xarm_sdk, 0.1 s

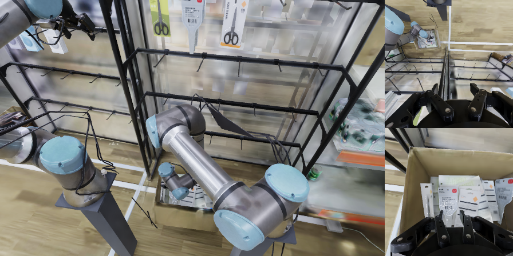R 310 92 253, 21 -5 -98, 8 -99 7, 49. L 370 395 1145, 48 1 -88, -1 100 1, 87. Camera -346 -122 1453, 71 11 -70, 15 -99 0
right.set_servo_cartesian([309.6, 91.5, 252.9, 176.2, -11.6, 5.4])
right.set_gripper_position(473)
left.set_servo_cartesian([369.6, 395.4, 1144.8, 179.3, 28.5, -179.8])
left.set_gripper_position(845)

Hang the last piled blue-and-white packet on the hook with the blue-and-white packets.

right.set_servo_cartesian([306.8, 91.6, 235.2, 176.1, -11.3, 5.5])
right.set_gripper_position(467)
left.set_gripper_position(846)
